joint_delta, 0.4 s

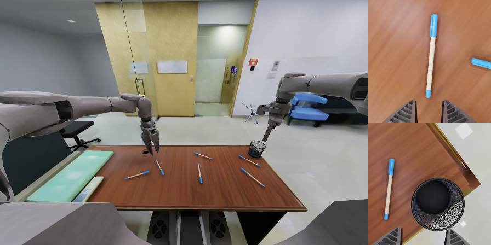R joints 19 -57 -110 -63 16 -45 78, 324 -505 184, 6 -4 -100, 75 -66 7, 48. L joints -4 50 99 -84 3 -20 -77, 294 222 93, 1 -4 -100, -59 81 -4, 29. Base. Camera -241 26 590, 89 0 -46, -1 -100 -1

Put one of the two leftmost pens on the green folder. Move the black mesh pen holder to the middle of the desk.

R541509420510559523474501 L469485562494492487519501
